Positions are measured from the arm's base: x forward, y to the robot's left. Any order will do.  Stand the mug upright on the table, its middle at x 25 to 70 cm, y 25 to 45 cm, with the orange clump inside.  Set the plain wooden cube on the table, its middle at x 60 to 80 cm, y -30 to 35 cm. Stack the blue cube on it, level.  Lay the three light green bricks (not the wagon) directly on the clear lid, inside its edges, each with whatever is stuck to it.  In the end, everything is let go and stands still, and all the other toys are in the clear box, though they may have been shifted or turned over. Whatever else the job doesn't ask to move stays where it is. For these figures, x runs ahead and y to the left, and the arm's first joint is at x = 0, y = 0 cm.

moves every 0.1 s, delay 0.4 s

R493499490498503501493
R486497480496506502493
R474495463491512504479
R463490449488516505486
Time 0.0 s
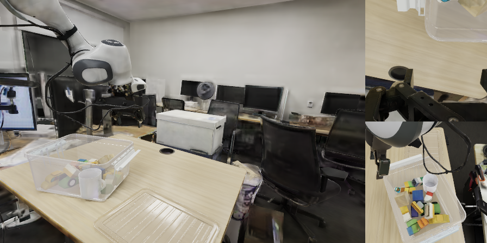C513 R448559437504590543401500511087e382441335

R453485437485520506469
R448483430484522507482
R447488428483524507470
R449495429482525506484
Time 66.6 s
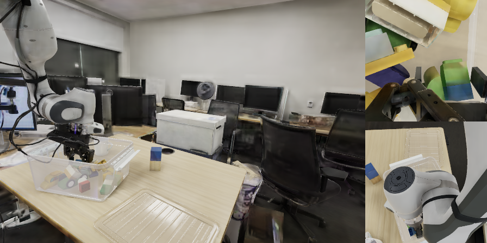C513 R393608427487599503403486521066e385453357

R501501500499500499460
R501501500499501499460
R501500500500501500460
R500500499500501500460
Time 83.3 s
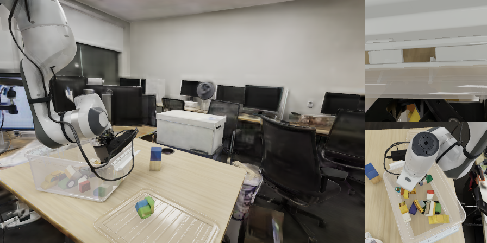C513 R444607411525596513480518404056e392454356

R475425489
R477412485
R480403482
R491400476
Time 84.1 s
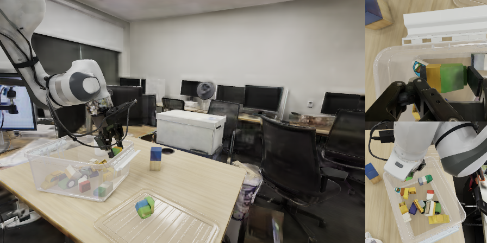C513 R442579414526596511479517404056e382441335

R566490446503499502490
R565507449502500502490
R564516455
R556528465
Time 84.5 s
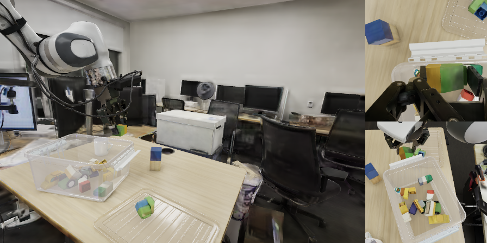C513 R449553406527596511480517404056e372436315

R550536472
R543544479
R539548482
R536551483
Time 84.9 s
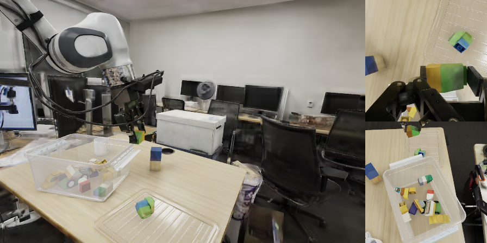C513 R472553386526596511479517404056e376436313

R535552481
R535553480
R534552480
R534552481
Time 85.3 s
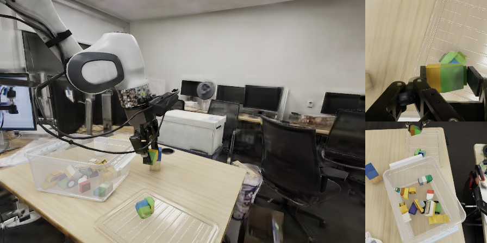C513 R483564379524596512479517404056e384438322

R535551480
R532545482e551528497
R528538484e546526489
R521527488
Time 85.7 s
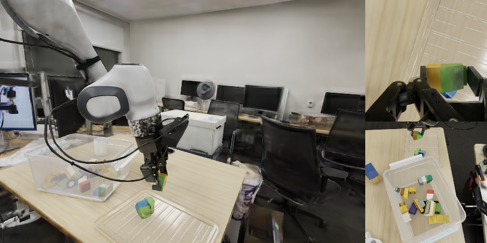C513 R493583371524596512479517404056e398446334

R515517492
R510510497501499497490
R507507500500498497490
R503507500500498497490
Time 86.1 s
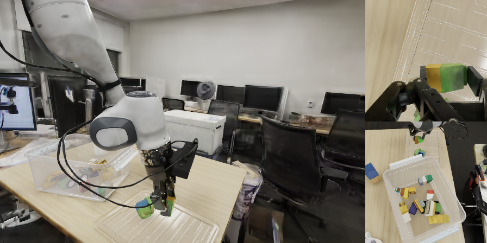C513 R499598366523597512479517404056e412454337

R500508497500498497490e509505490
R500504496500498497490e507502489
R501501495
R498501494
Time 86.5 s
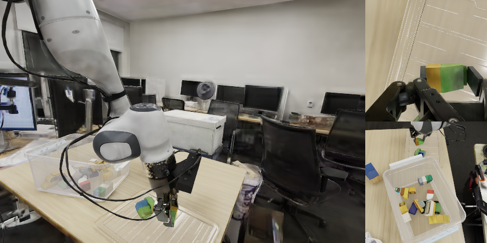C513 R502605364523596513478518404056e419458335

R497501495
R497501495499501498515
R497501495499501498515
R497501495499501498515
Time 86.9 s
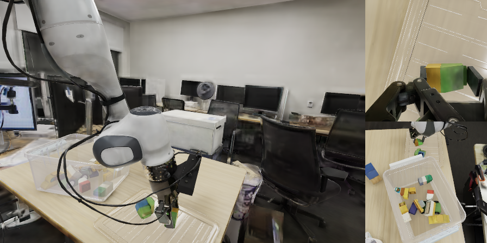C513 R503606365523596514480519404056e421460333

R497500495499500499510
R498497497
R500494498
R501493499
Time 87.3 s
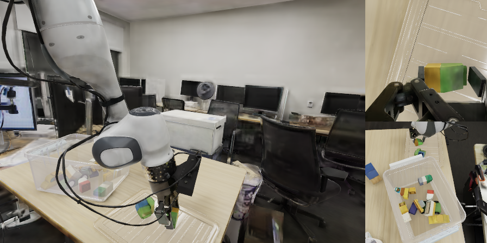C513 R503607365524596514480519404066e421460332

R500493500
R499493501
R499494501
R497496501
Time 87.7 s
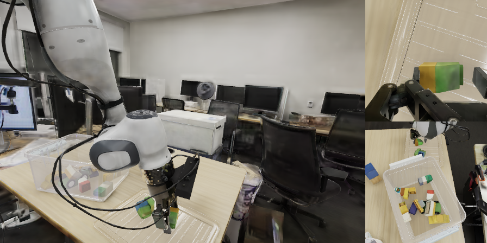C513 R502608364525596513480519404071e422461332

R496499500
R496500500
R498501500
hold
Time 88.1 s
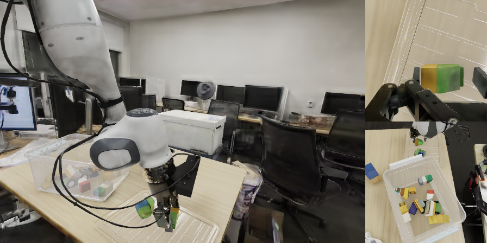C513 R503607364526596514480519404071e421460332

hold
hold
hold
hold
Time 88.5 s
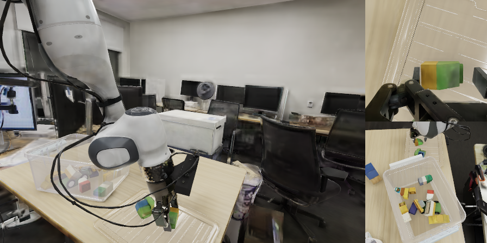C513 R502606364525596513480519404071e421459332

R499491500
R496482499
R495468498
R494458498
R492445497e461466481
R491436497e455464477
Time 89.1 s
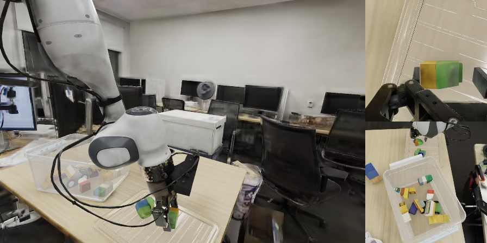C513 R502606364525596513480519404071e420459332

R491433496
R492433495
R498446498
R503460501
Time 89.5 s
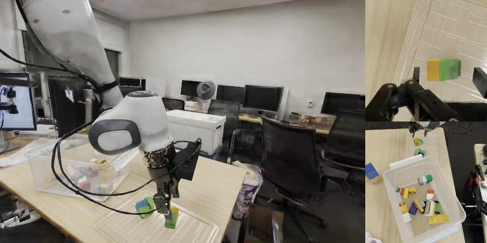C513 R502594364525596513480518404071e413452330

R504480501
R505494501
R505502500
R505504500
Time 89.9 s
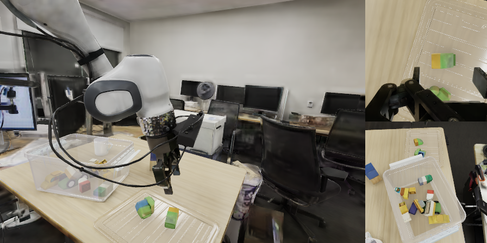C513 R501575364525596513480518404071e400444325

R505504500
R505504501
R505504501
R505503502
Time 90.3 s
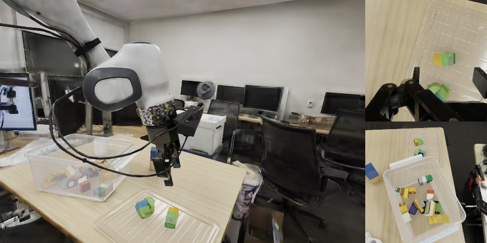C513 R501571364525596513480519404071e397442323

R505502503
R506501503
R506500503
R505500502
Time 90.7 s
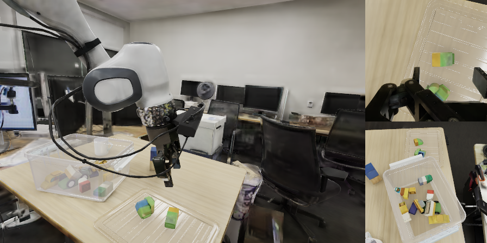C513 R501571363524596513480518404071e397442323

R503500501
hold
hold
hold
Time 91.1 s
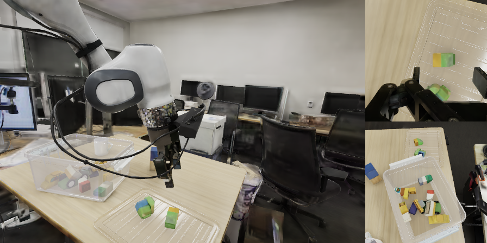C513 R502572364524596513480518404071e398443323

hold
hold
hold
hold
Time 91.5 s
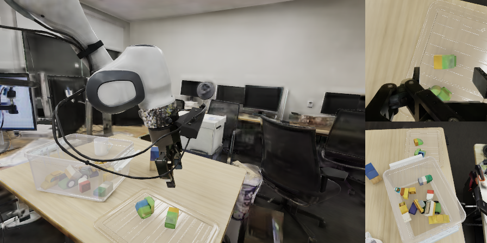C513 R503572364525596513480519404071e399443323

hold
hold
hold
hold
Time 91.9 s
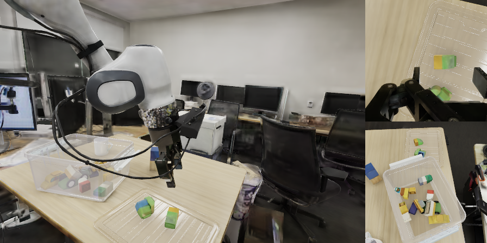C513 R503572364525596513480519404071e399443323

hold
hold
hold
hold
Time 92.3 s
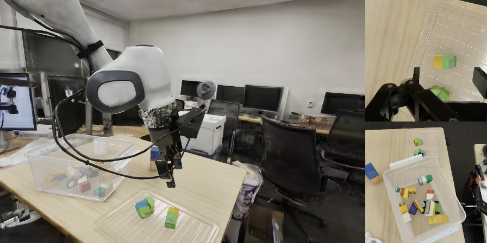C513 R503572364525596513480519404071e399443323

done
